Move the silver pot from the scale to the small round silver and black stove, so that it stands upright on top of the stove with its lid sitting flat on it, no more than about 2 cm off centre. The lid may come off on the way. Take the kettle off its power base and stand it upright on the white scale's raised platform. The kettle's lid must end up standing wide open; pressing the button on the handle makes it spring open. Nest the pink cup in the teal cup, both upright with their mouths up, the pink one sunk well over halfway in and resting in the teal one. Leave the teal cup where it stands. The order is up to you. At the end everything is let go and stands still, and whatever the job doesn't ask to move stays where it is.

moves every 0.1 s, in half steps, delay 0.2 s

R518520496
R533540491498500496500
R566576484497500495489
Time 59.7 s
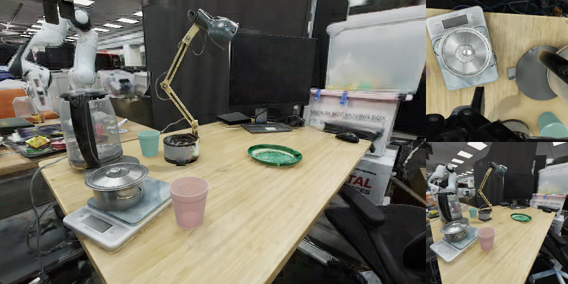C518 R427481364495600498424497565088e379400258

R593604476496498491489
R608624471496498491483
R613632468495498489493
R614632470495498489486
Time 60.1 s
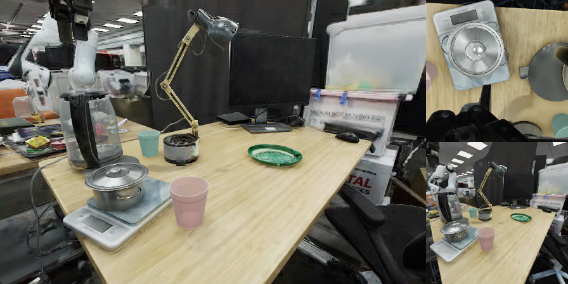C518 R435491362497600497425500566077e381399261

R614628470495498489493
R612626471495496489486
R614626470493496490493
R612628471493496490485
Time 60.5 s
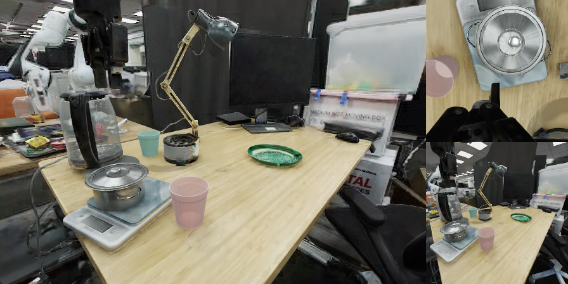C518 R451511357503600495425505566063e388397270

R613628473493498490493
R605618474496498491488
R596608478496496491495
R582580485497496493493
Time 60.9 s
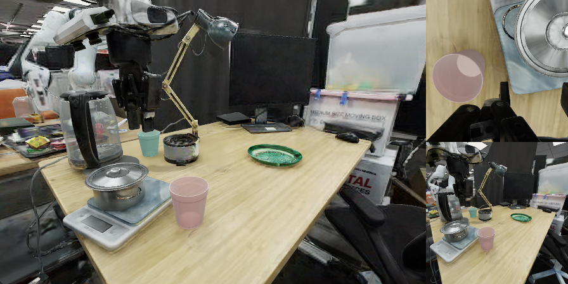C518 R467531352507599492425511566049e398398284

R570560493497496493500
R548532499497496495500
R534512502
R523498502
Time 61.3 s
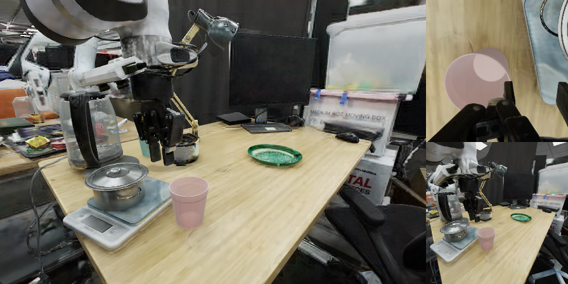C518 R477544349510599490425514565042e408401294

R519492502
R516490501
R515492499
R513494498
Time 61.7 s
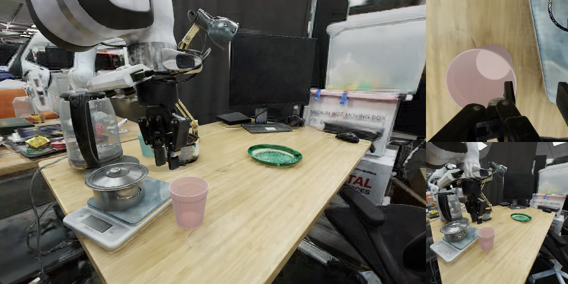C518 R478546350510599490425514565042e410402296

R508496498
R504498500
R502498499
hold
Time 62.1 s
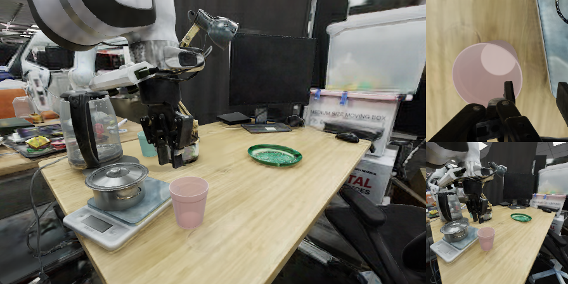C518 R480545350512599490425515564042e410402296

hold
R505520497
R511542495
R518566491
R521586488
R515576490
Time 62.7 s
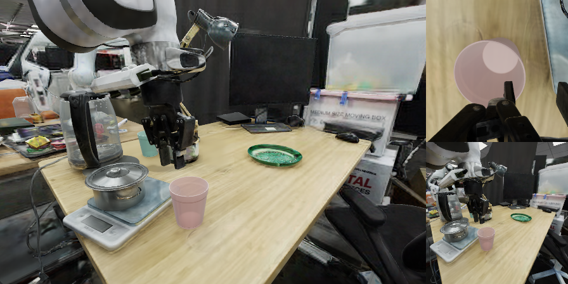C518 R481546350512599491425515564042e412403297

R511558495
R507532501498500501460
R506514504498500501460
R504504505500502500460
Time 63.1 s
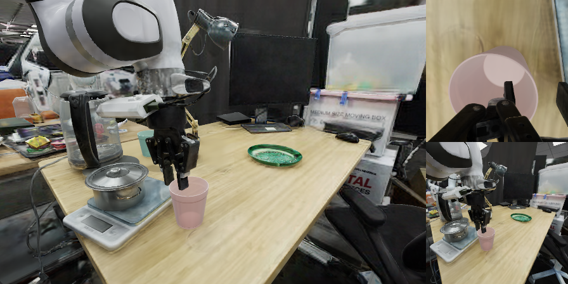C518 R483556348512599490425515564042e417406302

R502502504500502500477
R500504500498502501493
R498504501
R498504501
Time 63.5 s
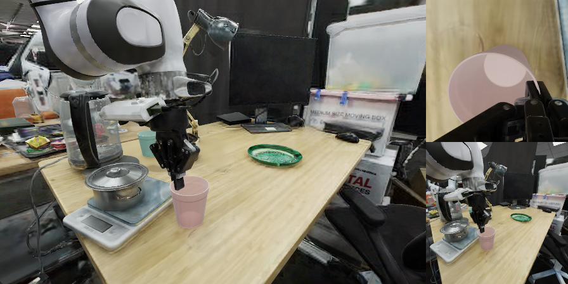C518 R484557348512599490425515564003e418407303

R498504501
R498482501
R497460499
R493416508500494500496
R484374519501484502496
R462354547501458502496
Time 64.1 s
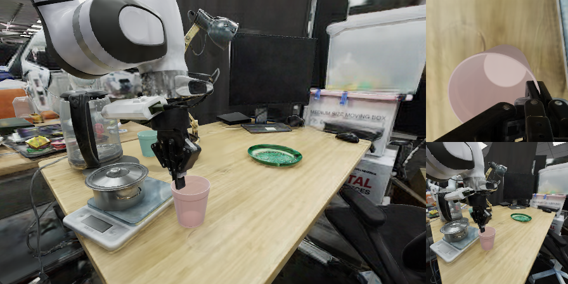C518 R485556348512599489425516564003e417406302

R440350573503436501496
R419380594504418503496
R409414606502410504496
R408446608501406506496
